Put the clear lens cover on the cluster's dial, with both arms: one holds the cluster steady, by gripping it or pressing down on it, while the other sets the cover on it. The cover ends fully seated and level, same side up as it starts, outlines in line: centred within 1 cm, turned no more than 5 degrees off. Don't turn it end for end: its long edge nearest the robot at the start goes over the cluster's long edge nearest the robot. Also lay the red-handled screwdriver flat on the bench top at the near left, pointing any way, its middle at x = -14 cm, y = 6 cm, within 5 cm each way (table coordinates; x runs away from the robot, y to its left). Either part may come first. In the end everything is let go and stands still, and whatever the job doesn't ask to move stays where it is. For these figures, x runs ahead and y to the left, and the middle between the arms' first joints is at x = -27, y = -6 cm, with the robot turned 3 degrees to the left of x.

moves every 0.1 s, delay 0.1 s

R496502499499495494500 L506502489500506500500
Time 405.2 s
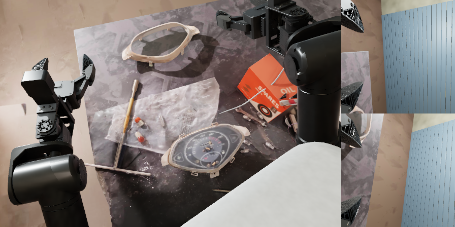C573 R542658376468558575591498540092e584648262 L432661341488529595599501512093e459654198

R491504499497490488500 L512503478500512500500
R489503500497487486500 L511505471500513501500
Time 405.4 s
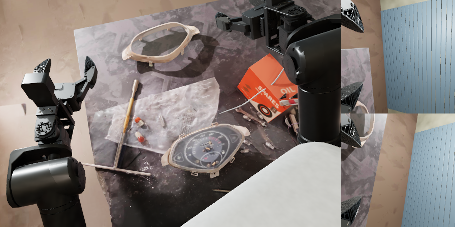C573 R541659375468561573589494544092e587646264 L435661339495529596600501505093e458654195

R488502500497487486500 L511505471500513502500e472488464
R490503500497487485500 L512506471500513502500e472486466
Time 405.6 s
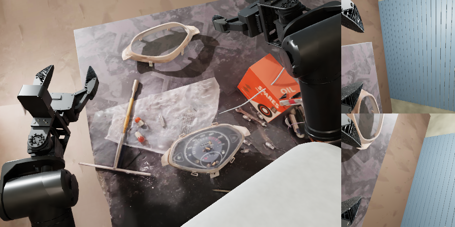C573 R539660375467565568584487553092e591643270 L438662333504528596600501496093e454652189

R489502500498487485500 L511507471500514502500
R490503501498487485500 L513507471500514501500
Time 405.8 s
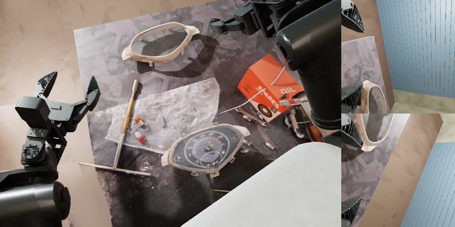C573 R536661375468570564577480561092e594638276 L441663328513528595599502486093e449649182

R489504500497487485500 L511507471499513501500
R491503500497488485500 L511507471499513501500
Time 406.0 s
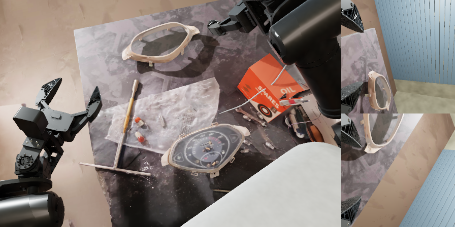C573 R534662374470574559568474568092e597632282 L444664322523527593597502475093e446647177

R492502500497488485500e509457533 L512505471500513501500
R493501502497488484500e503456531 L511507471500513501500
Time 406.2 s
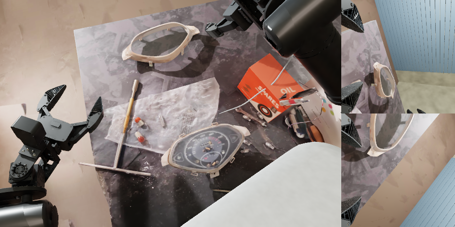C573 R531663373472579554559469575092e599625288 L447664316532527591594503466093e443645173

R493500504498488484500 L512508471499514501500
R491502502498487485500 L512507472499514501500
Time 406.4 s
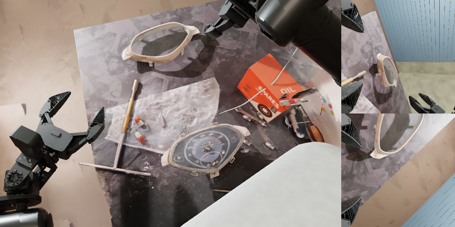C573 R530664374476583550549465580092e599617294 L451665311541527587590503456093e441642170

R491503500498487485500 L512506472500513501500
R493503501498487485500 L512507472500513501500
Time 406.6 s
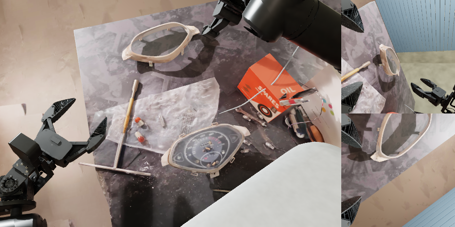C573 R527665373480586546537463585092e597610298 L454666305550527582585504447093e439640167

R491503502497487486500 L513508472499513501500
R491503502497487486500 L514507473500513501500
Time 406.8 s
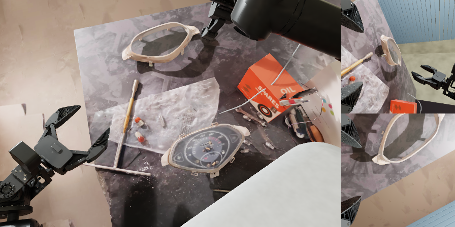C573 R525666372484589542525462589092e595603301 L457667299557528577579504439093e437638165

R491502502498486487500 L516506473500514501500
R491503502498485488500 L517508473499514501500
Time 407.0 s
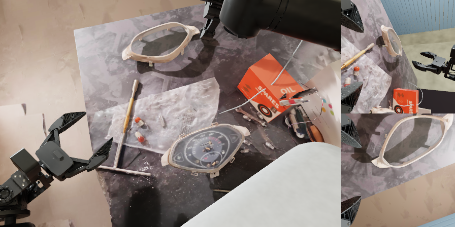C573 R523667372488591539512463592092e591597303 L460668294565528571573505432093e436636164

R492504502497486488500e479472507 L519508473499514501500
R491505502496485489500e478475505 L521508473500514501500
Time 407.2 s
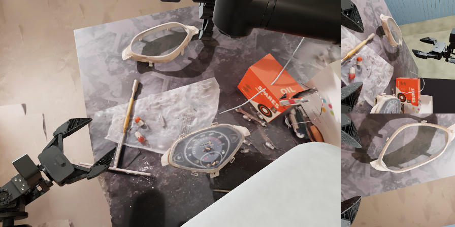C573 R521668372491593535499465593092e587592305 L464669289571528564566506425093e434635163

R490504502496484490500 L522508473500514501500
R491505503495484494500 L524508473499514500500
